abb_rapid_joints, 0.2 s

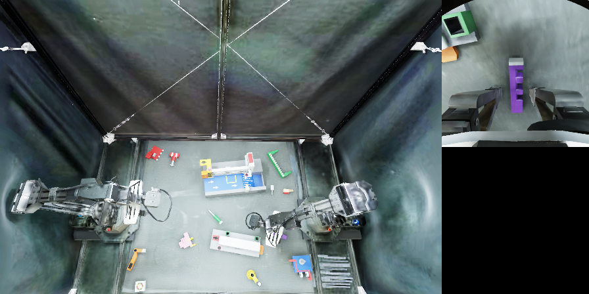R joints 9 -1 48 10 54 25, -68 -267 16, -9 -24 -97, 93 -36 0, 36. L joints 0 -43 32 0 83 0, 3 282 253, -1 -30 -95, 100 -1 0, 29. Camera -204 28 1219, 43 -3 -90, -1 -100 3
T_ROB_R: MoveAbsJ [9.4,-0.8,48.0,9.6,54.4,24.9], vmax, fine, tool0;
T_ROB_R: g_MoveTo 36.1;
T_ROB_L: MoveAbsJ [-0.2,-42.9,32.1,0.0,83.4,-0.3], vmax, fine, tool0;
T_ROB_L: g_MoveTo 29.1;

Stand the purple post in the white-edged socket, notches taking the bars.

T_ROB_R: MoveAbsJ [9.5,-0.2,48.2,9.8,54.1,24.3], vmax, fine, tool0;
T_ROB_R: g_MoveTo 37.0;
T_ROB_L: g_MoveTo 28.6;
